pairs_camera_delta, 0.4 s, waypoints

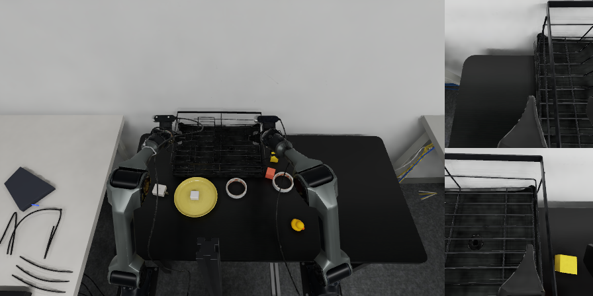R 180 -46 1162, 2 -8 100, 100 0 -2, 56. L -217 -48 1166, 2 -6 100, 100 1 -1, 55. Camera 1090, -1 -57 -82

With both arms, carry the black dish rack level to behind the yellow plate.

R: position x=+0 y=-5 z=+45 rotation rx=+2.9 ry=+0.3 rz=-0.2 grip=-1 | L: position x=+0 y=-5 z=+45 rotation rx=+0.2 ry=-0.1 rz=+0.0 grip=+1
